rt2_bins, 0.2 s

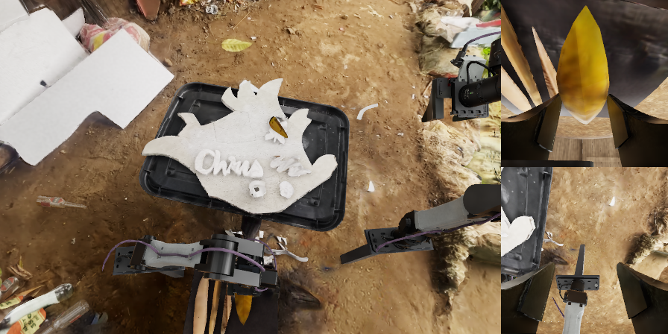R 274 -446 307, 45 1 -89, -1 -100 -2, 87. L -116 116 -204, -9 1 -100, -10 -99 0, 64. Camera -137 146 910, 43 -8 -90, -8 -100 5

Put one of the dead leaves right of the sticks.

0 128 128 128 128 128 128 0 128 128 119 128 128 128 71
